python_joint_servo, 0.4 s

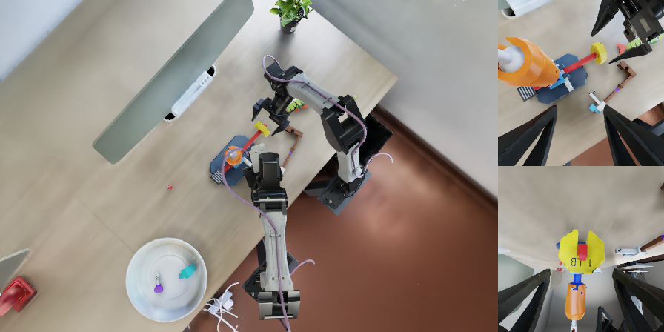R joints -12 122 86 -66 -43 69, 371 -179 84, 0 69 -72, -100 -7 -6, 85. L joints -47 90 72 -44 -6 -16, 280 -48 179, 40 -27 -88, -50 -87 4, 62. Camera 240 50 1176, 7 -7 -100, -75 -66 0
right.servo_j([-0.206, 2.126, 1.507, -1.151, -0.747, 1.198])
right.gripper.move(0.085)
left.servo_j([-0.815, 1.572, 1.264, -0.767, -0.104, -0.271])
left.gripper.move(0.062)

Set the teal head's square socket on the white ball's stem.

right.servo_j([-0.076, 2.031, 1.546, -1.235, -0.615, 1.046])
right.gripper.move(0.069)
left.servo_j([-0.656, 1.543, 1.328, -1.010, -0.100, -0.417])
